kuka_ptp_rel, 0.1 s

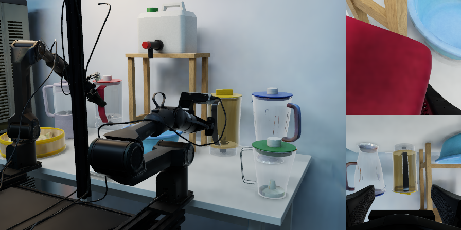R joints 2 6 -4 -1 20 2, 183 -280 179, 95 6 -31, -5 100 2, 95. L joints 18 93 -64 -54 59 98, 380 253 190, 46 -55 -70, -79 -61 -5, 18. Camera -817 -725 421, 87 46 -18, 47 -88 -1

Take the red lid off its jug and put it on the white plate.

R: PTP_REL {A1 2.51, A2 4.42, A3 -4.75, A4 1.68, A5 2.67, A6 -0.21}
R: GRIP(90.1)
L: PTP_REL {A1 -1.25, A2 -3.79, A3 0.90, A4 1.09, A5 1.27, A6 -2.98}
L: GRIP(0.0)
